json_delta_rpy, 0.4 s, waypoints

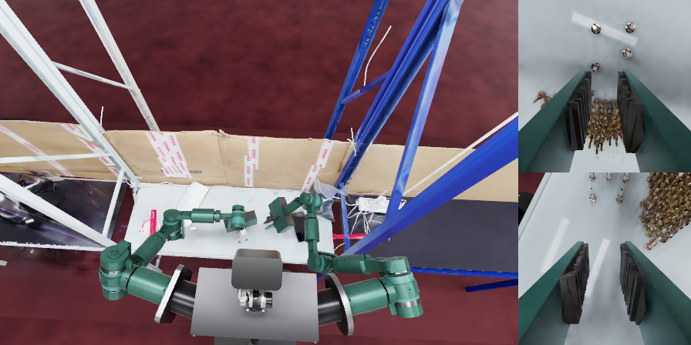R 344 -37 99, -18 51 -84, 94 33 0, 23. L 322 93 83, 0 -1 -100, -34 94 -1, 19. Camera -93 -2 1517, 46 1 -89, 5 -100 1

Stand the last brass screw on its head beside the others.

{"right": {"grip": 0.28}, "left": {"position": {"x": -12.8, "y": 64.0, "z": 32.5}, "rotation": {"roll": -0.1, "pitch": -0.1, "yaw": 0.3}, "grip": 0.23}}
